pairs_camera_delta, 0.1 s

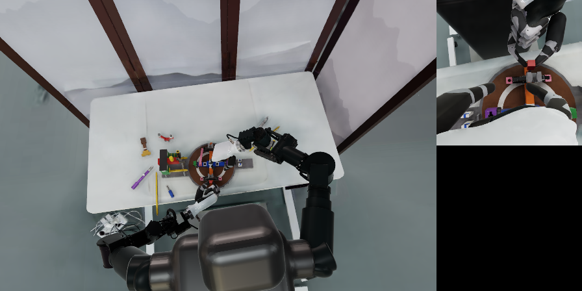R 7 99 1136, -1 79 62, -100 -4 4, 37, tips -31 127 185, -37 178 193, -34 130 137, -57 133 135, -75 133 133. L -33 161 1190, 3 -75 66, 99 13 11, 13, tips 46 133 179, 52 163 187, 48 129 136, 70 130 131, 89 132 128. Camera 1244, -2 -36 -93

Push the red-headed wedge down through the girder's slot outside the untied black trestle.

R: position x=+0 y=+0 z=+0 grip=+4 thumb thumb_x=+0 thumb_y=+0 thumb_z=+0 index index_x=+0 index_y=+0 index_z=+0 | L: position x=-1 y=-2 z=+2 rotation rx=-0.4 ry=+0.0 rz=+0.1 grip=-13 thumb thumb_x=+0 thumb_y=+0 thumb_z=+0 index index_x=+0 index_y=+0 index_z=+0 ring ring_x=+0 ring_y=+0 ring_z=+0
